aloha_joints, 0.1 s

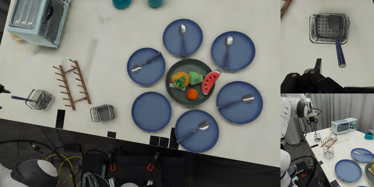R joints 36 43 21 -62 -18 102 -3, 505 555 229, 4 -4 -100, -85 52 -6, 81. Camera 421 -205 926, 13 15 -98, -2 -99 -15
[0.627, 0.749, 0.371, -1.082, -0.319, 1.787, -0.052, 0.91]

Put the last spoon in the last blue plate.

[0.641, 0.767, 0.368, -1.059, -0.332, 1.785, -0.061, 0.90]
